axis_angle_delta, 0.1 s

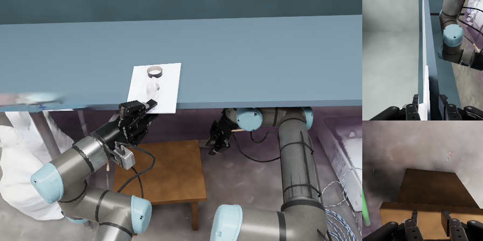R 589 -257 344, 4 46 -89, -99 10 0, 40. L 470 -36 715, 53 -85 -1, 0 1 -100, 34. Camera -109 38 1233, 69 -18 -70, -28 -96 -3

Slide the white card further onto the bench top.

right position: 0.0 0.0 0.0; gripper: 3.9
left position: -1.1 0.2 -0.2; rotation: -0.06 -0.05 1.00 7.4; gripper: 7.6
